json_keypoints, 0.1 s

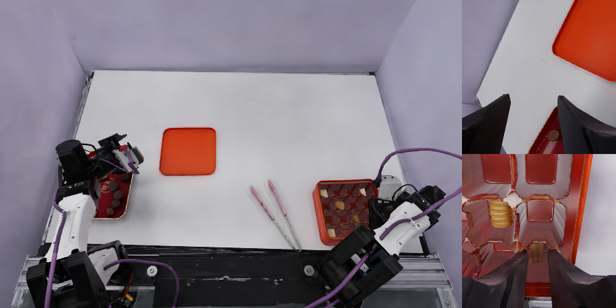R 111 -416 41, 38 1 -92, 4 -100 0, 20. L 317 289 168, 77 -56 -30, -58 -45 -68, 50. Camera -186 -1 951, 52 0 -86, -1 -100 0
{"right": {"points": [64.9, -417.8, 151.8, 109.9, -396.6, 40.8, 111.5, -436.3, 41.0]}, "left": {"points": [224.2, 356.0, 203.9, 296.7, 273.5, 144.2, 337.6, 305.0, 191.5]}}

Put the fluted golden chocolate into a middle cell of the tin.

{"right": {"points": [63.8, -416.5, 171.0, 107.4, -389.8, 59.8, 108.5, -438.4, 59.2]}, "left": {"points": [224.1, 356.0, 203.7, 296.7, 273.7, 144.1, 337.4, 304.9, 191.2]}}
